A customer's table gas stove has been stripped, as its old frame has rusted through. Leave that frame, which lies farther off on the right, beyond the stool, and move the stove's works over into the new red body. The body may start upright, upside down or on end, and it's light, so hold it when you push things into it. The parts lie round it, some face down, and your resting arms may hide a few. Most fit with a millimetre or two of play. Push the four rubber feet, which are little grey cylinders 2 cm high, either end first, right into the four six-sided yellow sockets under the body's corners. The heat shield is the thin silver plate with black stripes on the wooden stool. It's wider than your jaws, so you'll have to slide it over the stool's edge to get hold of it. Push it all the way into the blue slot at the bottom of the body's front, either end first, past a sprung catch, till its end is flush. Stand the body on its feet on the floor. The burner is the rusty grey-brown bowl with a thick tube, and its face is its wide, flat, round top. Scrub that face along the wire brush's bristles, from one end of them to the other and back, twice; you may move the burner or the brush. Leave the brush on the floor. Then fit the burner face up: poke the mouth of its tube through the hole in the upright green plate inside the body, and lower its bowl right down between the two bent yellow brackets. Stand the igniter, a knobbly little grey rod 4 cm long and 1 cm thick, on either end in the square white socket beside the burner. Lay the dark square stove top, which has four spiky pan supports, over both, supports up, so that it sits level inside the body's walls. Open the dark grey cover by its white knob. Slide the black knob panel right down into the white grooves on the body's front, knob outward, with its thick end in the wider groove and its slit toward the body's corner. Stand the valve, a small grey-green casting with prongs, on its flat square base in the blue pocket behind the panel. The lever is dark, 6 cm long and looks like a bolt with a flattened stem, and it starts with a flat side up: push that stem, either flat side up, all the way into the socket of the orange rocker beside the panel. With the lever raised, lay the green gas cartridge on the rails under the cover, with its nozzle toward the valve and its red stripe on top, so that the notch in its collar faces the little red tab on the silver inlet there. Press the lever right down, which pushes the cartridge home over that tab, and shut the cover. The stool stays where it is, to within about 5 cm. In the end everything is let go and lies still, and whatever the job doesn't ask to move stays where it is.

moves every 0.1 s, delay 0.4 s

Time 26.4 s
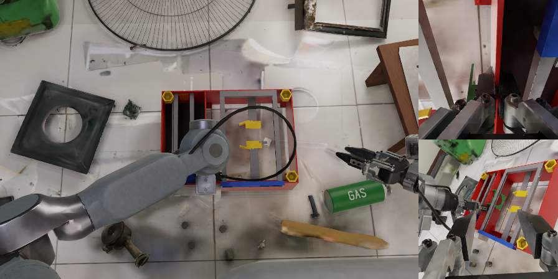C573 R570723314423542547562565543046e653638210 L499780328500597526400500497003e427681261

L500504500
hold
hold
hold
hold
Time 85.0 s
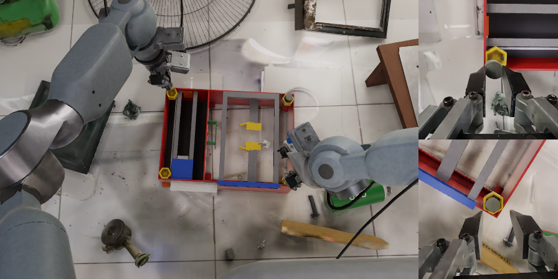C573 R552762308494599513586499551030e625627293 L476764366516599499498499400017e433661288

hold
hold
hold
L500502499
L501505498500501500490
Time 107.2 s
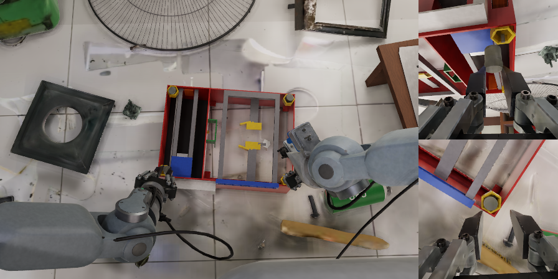C573 R552762308494599513586499551030e625627293 L476761313513580559403500522016e395645261

L497508503503501501490
L499505503
L499503500
hold
hold
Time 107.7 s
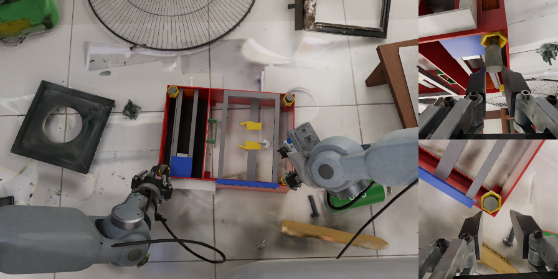C573 R552762308494599513586499551030e625627293 L474764315514576563403498524016e395647261

hold
L502502500
L502504499
L501506498
L500506499
L500507499
L500507499
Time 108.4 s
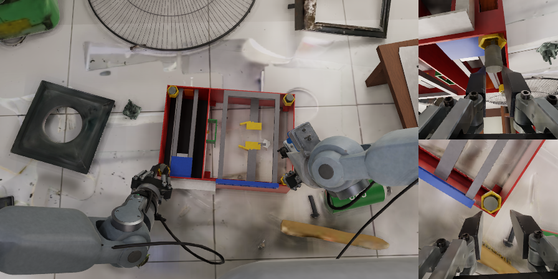C573 R552762308494599513586499551030e625627293 L474765315514575564403497525016e396648261

L500508499
L500508499
L500508499
L500508499
L500506499
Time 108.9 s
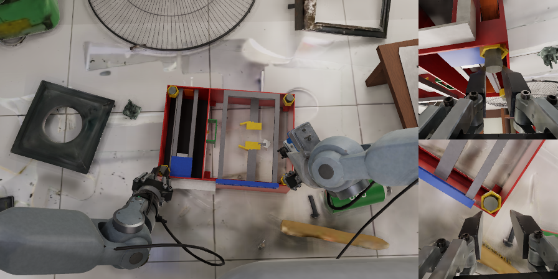C573 R552762308494599513586499551030e625627293 L474768315514575564403497524017e397650261

L500500500
L500500500500500500490
hold
hold
hold
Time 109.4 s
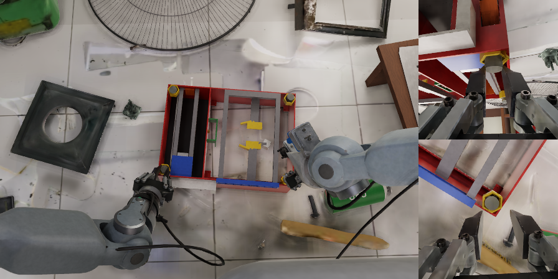C573 R552762308494599513586499551030e625627293 L474770316514574565403497524017e398651262

hold
L499501499
L498502498
L498503498
L497505497
L497505497
L497504497
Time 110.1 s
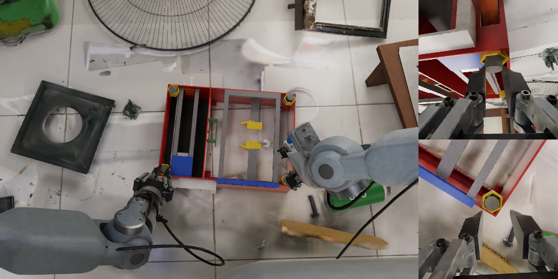C573 R552762308494599513586499551030e625627293 L474770316514574565403497524017e398651262

L497504497
L497504497
L497504497
L497504497
L497504497
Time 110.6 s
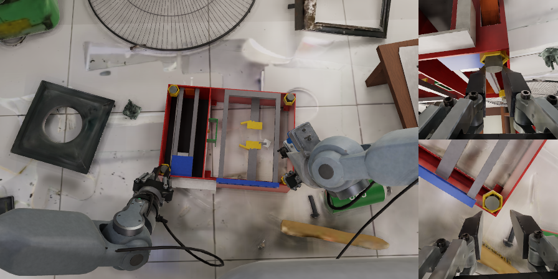C573 R552762308494599513586499551030e625627293 L474770316515574566403498524017e398651261

L497504497
L498503498
L499501499500500500490
L499501499500500500515
L499502499500500500515
L499502499499500500513
hold
hold
L499499501
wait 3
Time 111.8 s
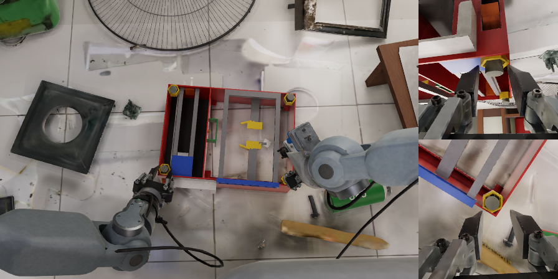C573 R552762308494599513586499551030e626627292 L474770315515574565403498524030e398651261

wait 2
R511498511501501501530 L499489495
R521495521502503501530 L499479489499499500500
R528495527503505500522 L500476486
R525494527502505501507 L511485496495499500490
R527495527502505502500 L518495506491497501490
R529494530503505501500 L526495517491497500493
R519497518502503500500 L518495512495498500500
R517496518502502501500 L515497512495498500500
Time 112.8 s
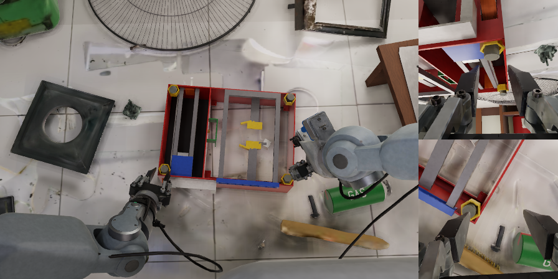C573 R559760315492598516588499547059e630624289 L473764311513576563403498523029e395648260

R521495521502503501500 L518502511491497501500
R531494529503505500500 L524499520492496501500
R518496518502503500500 L514498515496498501500
R519496519502503501500 L513500513495498501500
R521495522502503501500 L516503512491496501500e517509514
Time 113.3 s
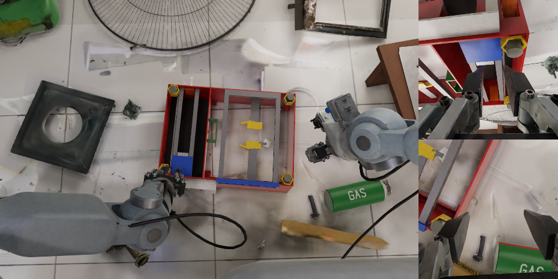C573 R569758326491598519591500542060e635621284 L481764314509586551402500518021e400648267

R531494530504505500500 L524499520491496501500e523510518
R518496519503503500500 L513499515496497501500
R518496518502503500500 L513500514496497501500
R521494523502503501500 L515503512491496501500
R530492531504504501500 L523500520491496501500
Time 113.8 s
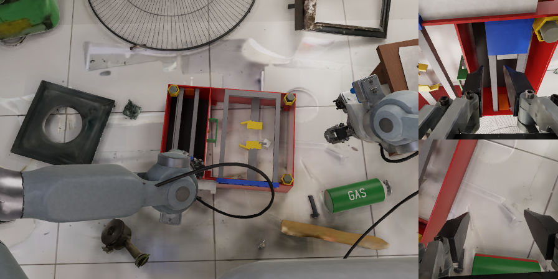C573 R580756336491597523593500536060e639618281 L490765320505592538401500513021e408651275

R519495520503503500500 L511499516496497501500
R518495519502503500500 L504500508
R520494523503503501500 L499501501
R529492531504504501500
R519495520502503500500
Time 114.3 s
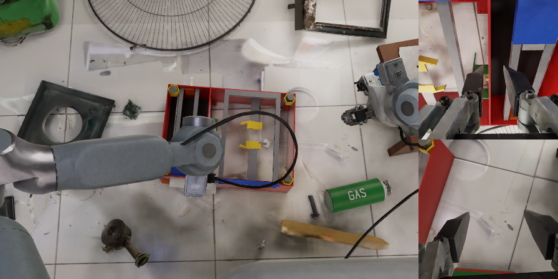C573 R590754346491596528595500532060e641617278 L498765325502597526400500507021e417654282

R519495520503503500500
R521494523503503501500
R529493529504504500500
R520495519502503500500
R518495519502502500500
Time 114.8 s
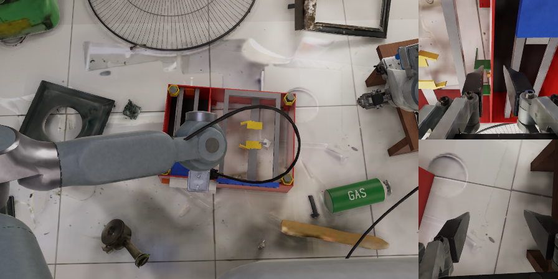C573 R599752356491594532596500527060e641616278 L499765327502597526400500506021e419654283

R521495523503503501500
R529493529504504500500
R519497517502502500500
R517497517502502500500
R521496522503503500500
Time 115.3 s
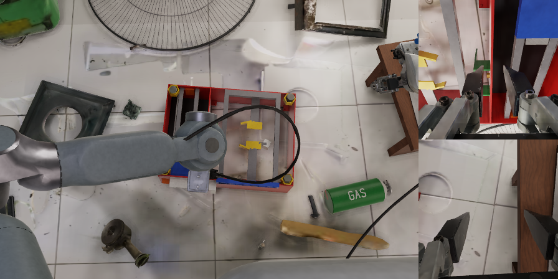C573 R609749366491593536597501523060e641616278 L498765326502597526400500506021e419654283

R529494528504504500500
R519496517503502500500
R519497517502502500500
R521496521502502501500
R527494526504504500500
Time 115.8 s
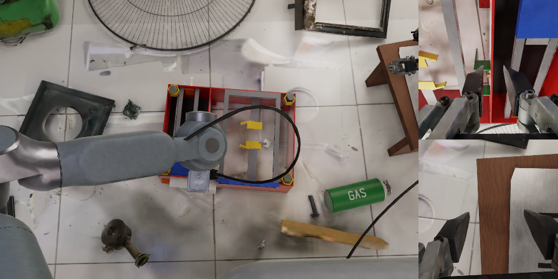C573 R619747377492591541598500518060e640617280 L498765326502597526400500506021e419654283

R520496517503503499500
R514498513502502500500
R512498513
R515497513502502500500
R513498511
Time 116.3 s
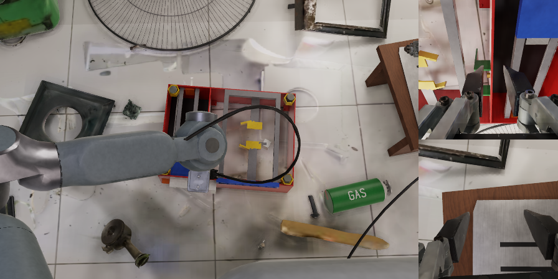C573 R629744387494589546599500514060e637619282 L498765326502597526400500506021e419654283

R509499508
R507499507
R507499506501501500500
R506500505
R505500505
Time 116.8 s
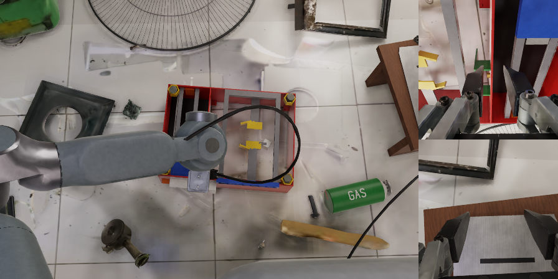C573 R635743393494588548599500512060e635621284 L498765326502597526400500506021e419654283

R505499506
R504499503
R502500501
hold
hold
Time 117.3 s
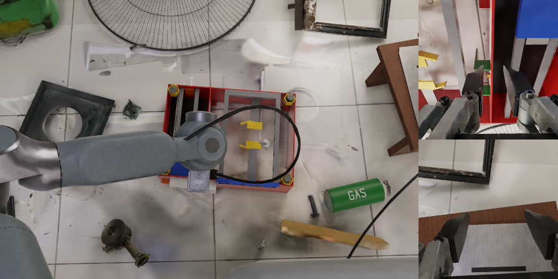C573 R638743395494587549599500512060e634623286 L498765326502597526400500506021e419654283

R499516499
R498531499
R499533497
R503524499
R506510490
R505505475
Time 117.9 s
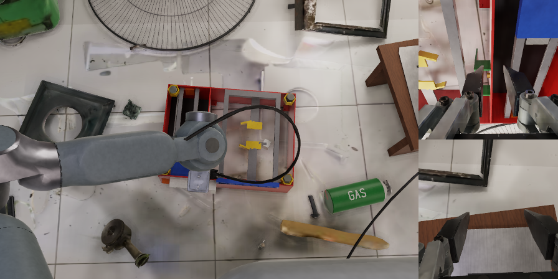C573 R638746396494587549599500512060e632624287 L498765326502597526400500506021e419654283

R503505464e528490474
R499505464e525492474
R496505465
R497505465
R498505465
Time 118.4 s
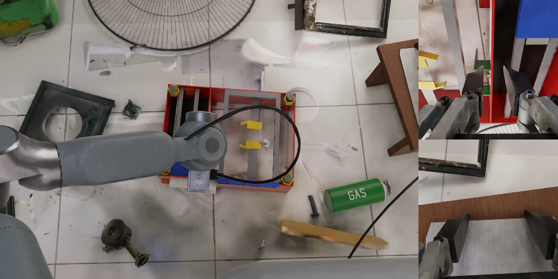C573 R640753392495586550599499511060e633629285 L498765326502597526400500506021e419654283

R500505464
R499492477
R498479490
R497468491
R499466482e520485464
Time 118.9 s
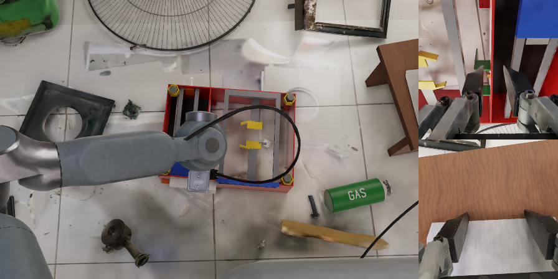C573 R641753377495586550599500511060e643624273 L498765326502597526400500506021e419654283

R500469471e521487456
R497469471
R495480484
R494492497
R496498502
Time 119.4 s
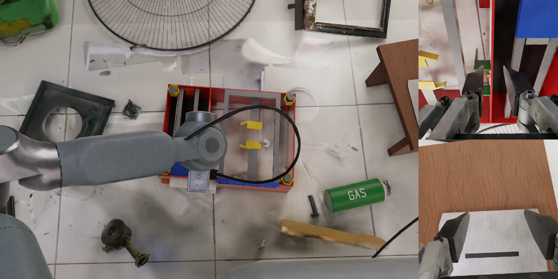C573 R643742367496587548599499511060e650617262 L498765326502597526400500506021e419654283

R499498501
R499498501
R499498501
R500498501
R500498501
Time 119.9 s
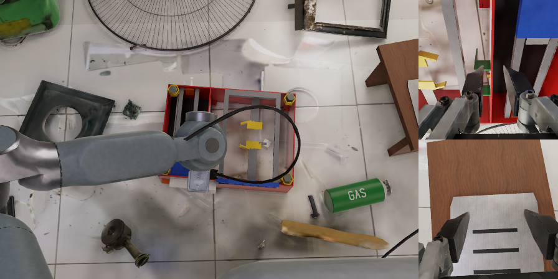C573 R642736361495587549599500511060e654614252 L498765326502597526400500506021e419654283

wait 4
R501500488503504506472
R502501475506507512472
R504506461506508515479
R501507459505508516494
R501506459505508516500
R502505460506508516500
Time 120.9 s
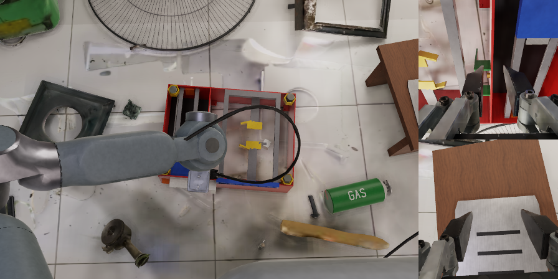C573 R642734359491585553600505508046e655614248 L498765326502597526400500506021e419654283

R503506459505509516500
R503508458505509516500
R503507459505508515500
R504508458505508515500
R506508462505509515500
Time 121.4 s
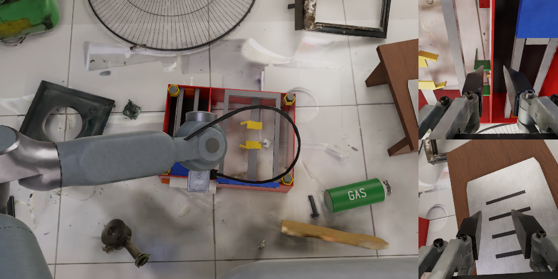C573 R643734342477572565594534496033e658612232 L498765326502597526400500506021e419654283

R506510462505508515500
R505511467505508515500
R505514469504508514500
R504515474505508514500
R504516476505507515500
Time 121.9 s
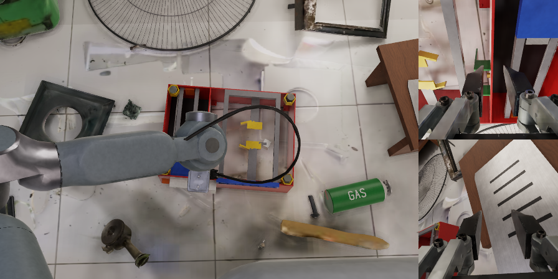C573 R644735325469555578578561488033e658612229 L498765326502597526400500506021e419654283

R503518479505507515500e494538512
R504519482505507514500e494541498
R505516486506508515500
R505516487506508515500
R508515487506510515500
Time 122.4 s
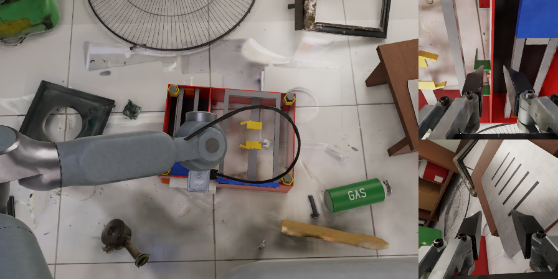C573 R645738314469536588555582486033e656623240 L498765326502597526400500506021e419654283

R508515488506510515500
R507514488506509513500
R507511490505507511500
R506509492504506509500
R505505495502503504500
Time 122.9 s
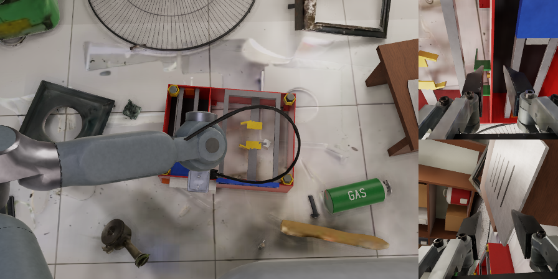C573 R646745309475517595527596490033e652643232 L498765326502597526400500506021e419654283

R504505495502503504500
R504505494503504505500e490515483
R502508493503504507500e487519480
R506507492502505507500
R507504495502504504500
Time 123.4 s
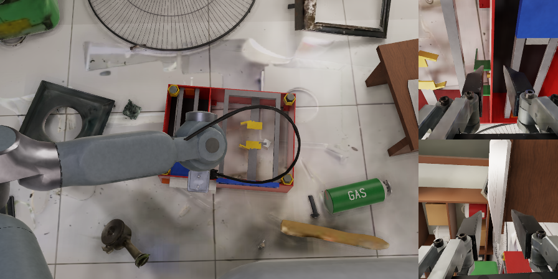C573 R648749306482506598510599496033e646657225 L498765326502597526400500506021e419654283

R502503496
R501501497e498502493
R502500498e499501493
R502501498
R500502498
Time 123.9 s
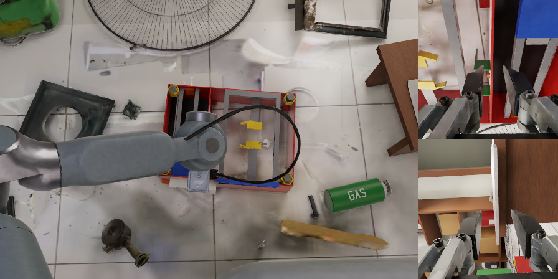C573 R648752304487500599500600500033e642663219 L498765326502597526400500506021e419654283

R500502497
R500502497
R500502497
R500502497
R500501498
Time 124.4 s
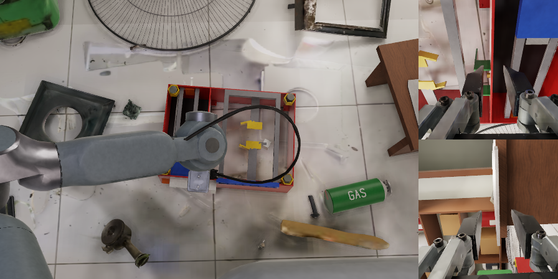C573 R649751304488500599500600500033e641664218 L498765326502597526400500506021e419654283

hold
R499500512
R498500521
R497498525
R497498520e496505493
R497499517e495505489
R503497512
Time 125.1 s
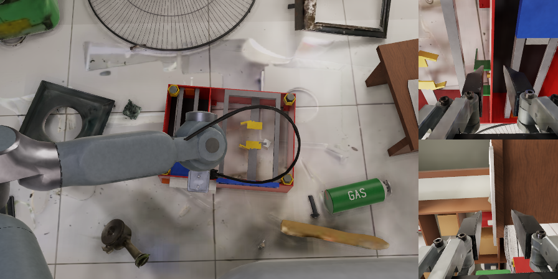C573 R648752306488501599500600499033e641664218 L498765326502597526400500506021e419654283

R501498510
R499499509
R498498510e495505491
R498499510e493506489
R503498507
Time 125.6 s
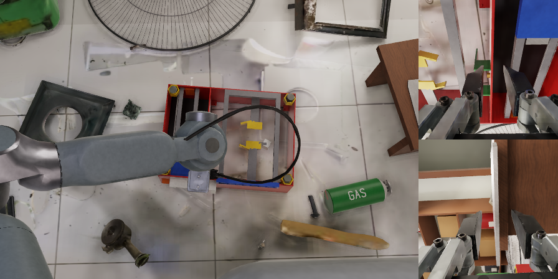C573 R647752314488501599500600499033e639666217 L498765326502597526400500506021e419654283

R502498505
R500500503500500500467
R500499502500500500467
R500499502500500500477
R500499502e498502496
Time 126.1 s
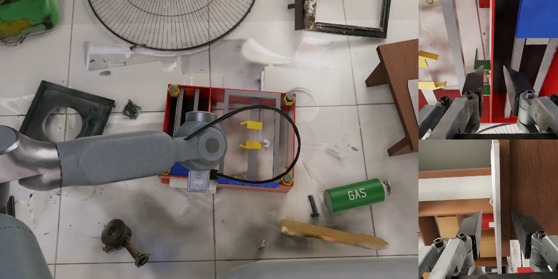C573 R647752318488500599500600500033e638668215 L498765326502597526400500506021e419654283

Re498502496
hold
hold
hold
hold
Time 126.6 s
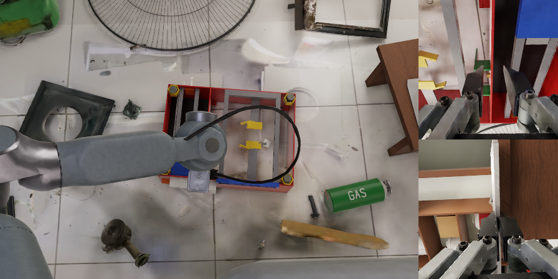C573 R647752319487501599500600499004e637668215 L498765326502597526400500506021e419654283

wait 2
L500500504494501501500
L500500506489501501500
L499496515491499501500
L498497513491499501500
L499498510490500501500
L498498512490499501500
L498498511492499501500
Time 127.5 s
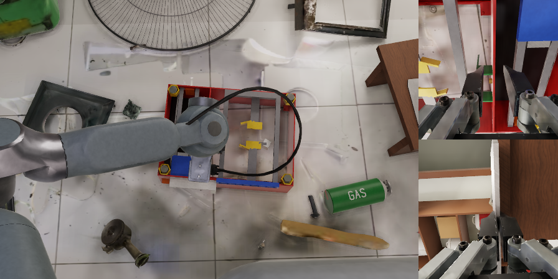C573 R647752319488501599500600499004e637668214 L499765327501599516400500508021e421653286

L498499509497499501500
L498500504
hold
hold
hold
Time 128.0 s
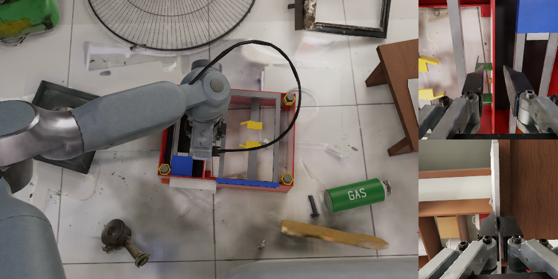C573 R647752319488501599500600499004e637668214 L499765330500600499400500507021e427652290

L499515500
L499527500
L499531497
L498525498
L499520499
L499517498e507501503
L499514498e507498504
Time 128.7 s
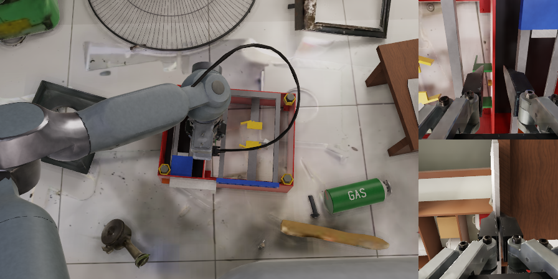C573 R647752319488501599500600499004e637668214 L499771331500600500400500507021e430654291

L498510500
L499508502
L500508501
L500508499
L500508499
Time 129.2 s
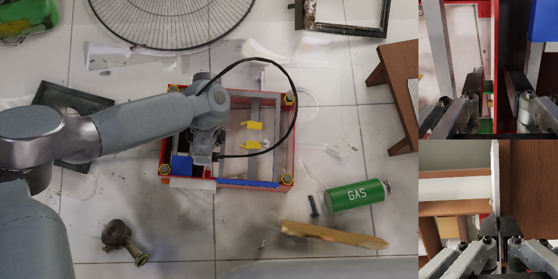C573 R647752319488501599500600499004e637668214 L499780330500600499400500507021e433656291

L500507499
L500504498500501500479e503497504
L500502499500501500479e502495504
L501499501500500500488
hold
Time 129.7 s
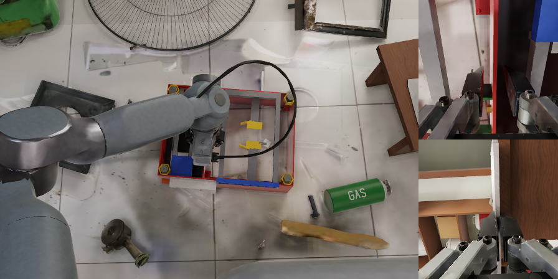C573 R647752319488501599500600499004e637668214 L499783331500600500400500507021e435657291

hold
hold
hold
hold
hold
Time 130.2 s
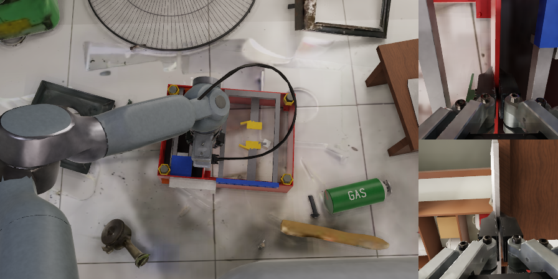C573 R647752319488501599500600499004e637668214 L499784330499600499400500507003e435656292

hold
L500485500499497500498
L501470499498494499498
L503473502500496498498
L505484502499492497498
L505492495496487497498
R493487498499497500497e508487487 L502494495496485497498
R486474495498494499497e519471481 L501494497496486497498
R489474496499496499497 L501496498497490498498
R477484495498492499497 L503496498497491498498
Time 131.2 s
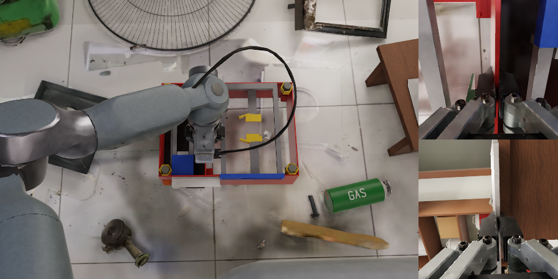C573 R647752319488501599500600499004e638668214 L499775329501600496400501496003e432654292

R466490491496488498497 L502495497497488498498
R472492491496489498497 L502496498497490498498
R470492490496488498497 L501496498497490498498
R466493489495487498497e511478499 L503495496497488497498
R472493491496489498497e508482499 L501495497497490497498
